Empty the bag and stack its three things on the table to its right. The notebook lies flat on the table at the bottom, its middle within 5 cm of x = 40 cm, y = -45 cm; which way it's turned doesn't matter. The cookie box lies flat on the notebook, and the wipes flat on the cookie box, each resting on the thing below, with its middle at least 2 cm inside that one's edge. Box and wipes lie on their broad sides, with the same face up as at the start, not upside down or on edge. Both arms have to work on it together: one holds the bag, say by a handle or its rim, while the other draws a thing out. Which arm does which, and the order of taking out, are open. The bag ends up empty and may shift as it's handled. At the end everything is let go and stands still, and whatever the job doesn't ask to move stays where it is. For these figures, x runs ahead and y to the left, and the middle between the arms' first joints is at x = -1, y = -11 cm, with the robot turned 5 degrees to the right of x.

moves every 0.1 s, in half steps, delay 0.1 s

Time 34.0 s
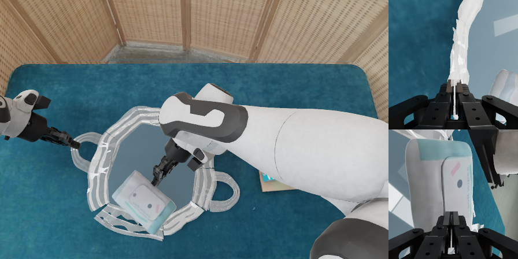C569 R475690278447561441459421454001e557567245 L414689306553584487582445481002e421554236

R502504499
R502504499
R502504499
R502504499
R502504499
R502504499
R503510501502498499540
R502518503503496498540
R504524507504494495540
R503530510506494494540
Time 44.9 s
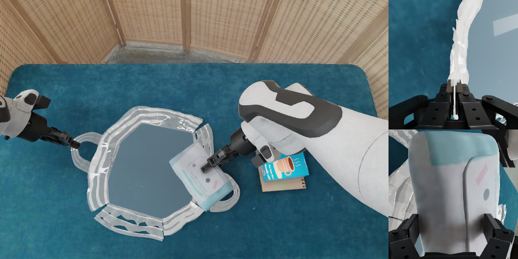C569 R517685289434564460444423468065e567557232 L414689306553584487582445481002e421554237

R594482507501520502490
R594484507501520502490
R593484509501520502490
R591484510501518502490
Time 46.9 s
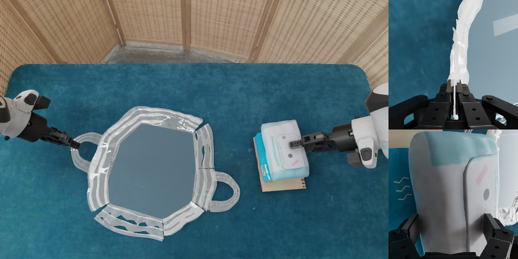C569 R582687305426567499433426498064e587562229 L414689306553584487582445481002e421554236

R505522501 L500500500500500500514
R505512501 L500500500500500500513
R508504502 L500500500500500500510
R508498502
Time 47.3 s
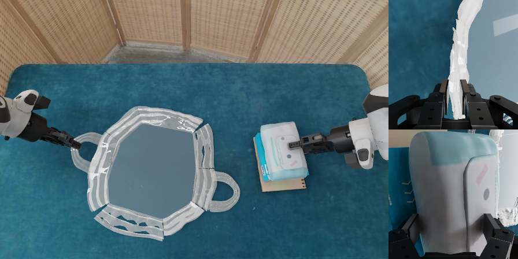C569 R582690305425566498434425500064e588564231 L414689306553584487582445481014e421554236

R508498502
R507498501
R507498501
R504498500
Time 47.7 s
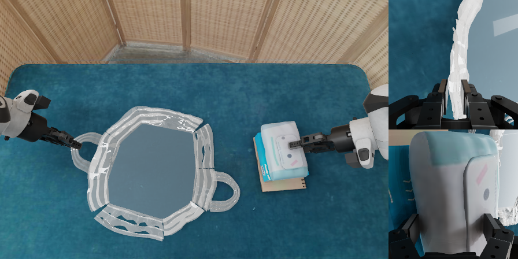C569 R582690305425566498434425499064e588564231 L414689306553584487582445481015e421554236

hold
hold
hold
R501496497 L500500500500500500513
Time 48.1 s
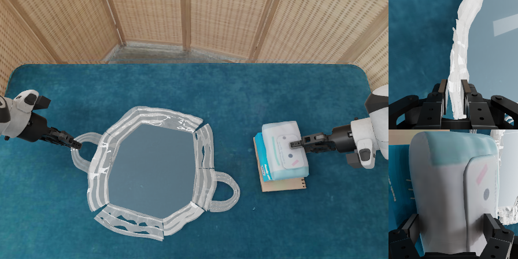C569 R583690305425566499434425499064e589564231 L414689306553584487582445481015e421554236

R502494499 L500500500500500500513
R503492498498500501514 L500500500500500500525
R503490498498500501509 L500500500500500500516
R522484499498500501521 L484474504500500500517
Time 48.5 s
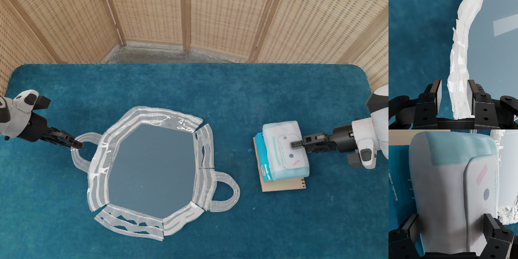C569 R583690305425566499434424498067e589564231 L414689306553584487582445481033e421554236

R541482500498500501515 L467450507500500500509
R537488497499500498509 L469450506
R554484494 L460434507
R561482490 L458430503
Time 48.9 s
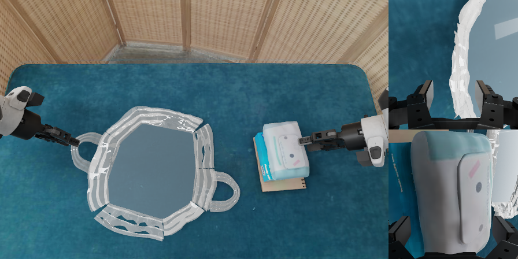C569 R588685307423564501436423498085e590564230 L410684308553584490582446481046e421553234

R563482489495498496500 L457434501495502499500
R560480489495496496500 L468452500493500499500
R549484488495496496500 L479470496491500500500
R539488487493496495500 L489486493490500499500
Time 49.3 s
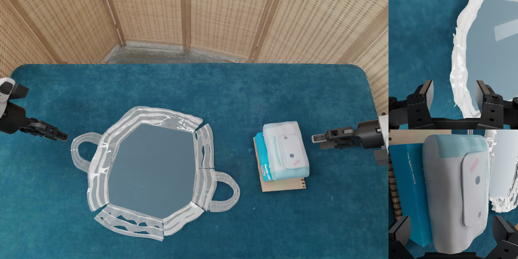C569 R596680307423564502436423498085e591564229 L406676309553585492582447479046e421552231

R532494487493496495500 L493494492490500499500
R525498488493496495500 L493496492490500499500
R523500487492496493500 L493496492490500499500
R523502487492496493500 L493496495490500499500
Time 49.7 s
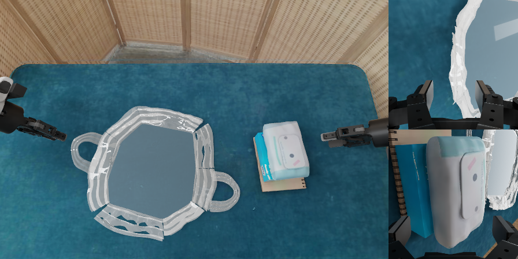C569 R600677307423564502436423497085e592564229 L406676309553584491582446480046e421551230

R523502487492496493500 L493498499493500499500
R522502485490498494500 L495502503
R520504486490498494500 L499506503
R515508487490498494500 L502508503
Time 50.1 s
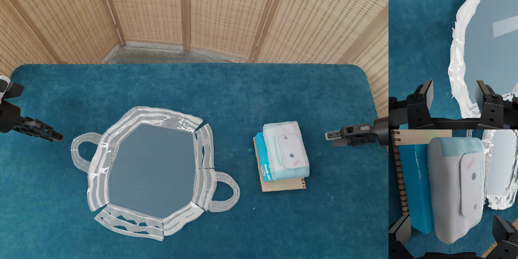C569 R602675307423564502436423496085e592564228 L405674308553584488582446482046e420552230

R511512487490498494500 L504506502
R508514486490498494500
R508516486490498494500
R506514490494498497500
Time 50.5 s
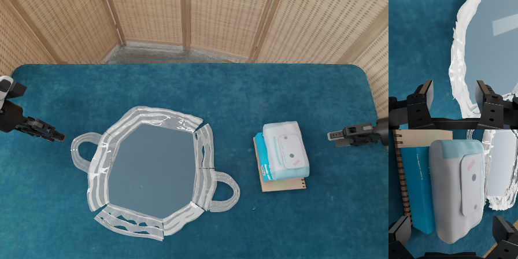C569 R603675306424565500435424498085e593564228 L405676308553584487582445482046e420552232

R504510495
R502506499
hold
hold
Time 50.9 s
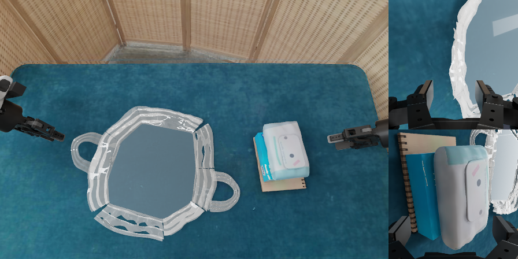C569 R604676305424565498435424499085e593565229 L405676308553584487582445482046e420552232

hold
hold
hold
hold
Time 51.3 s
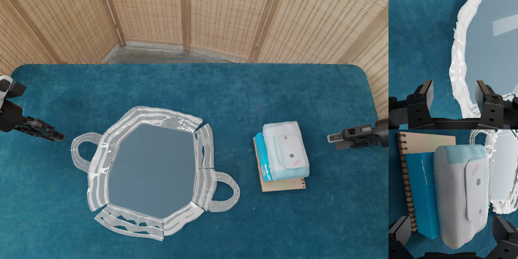C569 R604676306424565498435424499085e593565229 L405676308553584487582445482046e420552232

hold
hold
hold
hold
